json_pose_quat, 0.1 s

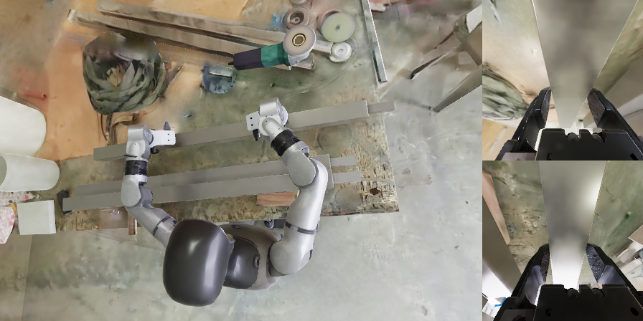R 363 -82 90, 10 0 -100, 99 14 10, 51. L 305 373 90, 1 33 -94, -99 -11 -5, 51. Camera 154 -205 857, 11 31 -94, 4 -95 -31
{"right": {"position": [0.363, -0.082, 0.090], "rotation": [0.037, 0.656, 0.753, 0.033], "gripper": 0.051}, "left": {"position": [0.305, 0.373, 0.090], "rotation": [0.130, -0.738, 0.654, 0.108], "gripper": 0.051}}

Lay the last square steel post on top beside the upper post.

{"right": {"position": [0.336, -0.059, 0.127], "rotation": [0.046, 0.658, 0.750, 0.042], "gripper": 0.010}, "left": {"position": [0.281, 0.394, 0.124], "rotation": [0.147, -0.740, 0.651, 0.090], "gripper": 0.008}}
